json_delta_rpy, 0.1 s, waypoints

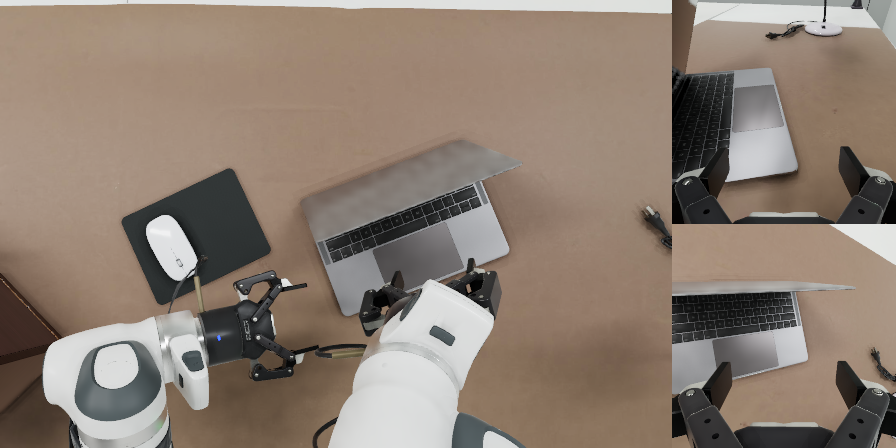R 462 -110 255, 49 -30 -82, 14 -90 42, 87. L 400 45 102, 17 -91 -38, -98 -18 0, 88. Camera 454 20 879, 11 -2 -99, -1 -100 1

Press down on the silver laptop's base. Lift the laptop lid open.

{"right": {"position": {"x": -3.6, "y": -2.6, "z": 3.3}, "rotation": {"roll": -0.3, "pitch": -1.4, "yaw": 0.0}}, "left": {"position": {"x": -4.7, "y": 3.6, "z": 5.6}, "rotation": {"roll": 0.0, "pitch": 0.5, "yaw": 0.3}}}
